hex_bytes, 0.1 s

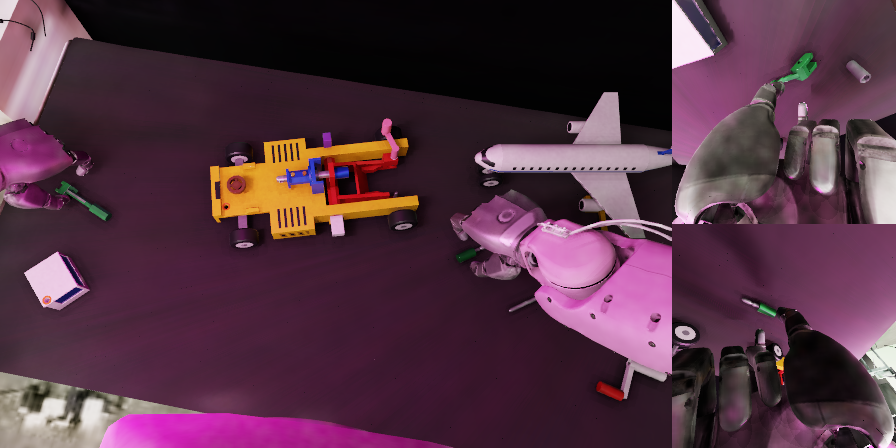R 210 759 197, 1 100 0, 27 0 -96, 36, tips -50 -74 200, -47 -118 199, -26 -78 97, -6 -81 91, 13 -87 80. L -419 744 300, -13 99 8, 37 -3 93, 37, tips -52 75 194, -52 122 194, -28 80 95, -8 83 91, 11 89 80. Camera 802, 0 95 30, 100 0 0

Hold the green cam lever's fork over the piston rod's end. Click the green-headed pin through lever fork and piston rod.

80080080080080080099180080080080080080080080080080080080080080080084A7D784281D81782295F800800800800800800800800800800800800800800800
